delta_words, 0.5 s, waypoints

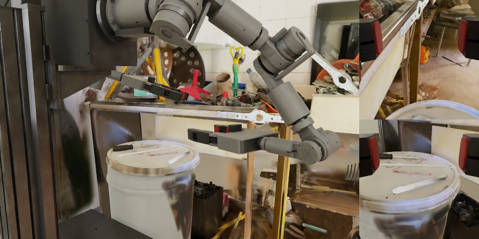R 101 257 1123, -53 7 84, 84 -1 54, 106. L 12 149 1395, 92 26 -29, -29 -3 -96, 106. Camera 218, 0 18 98, 100 -1 0

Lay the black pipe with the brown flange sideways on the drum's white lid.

R right 4 near 5 ccw 1 L right 144 up 39 away 41 tipnear 4 ccw 4 tipleft 9 close 1
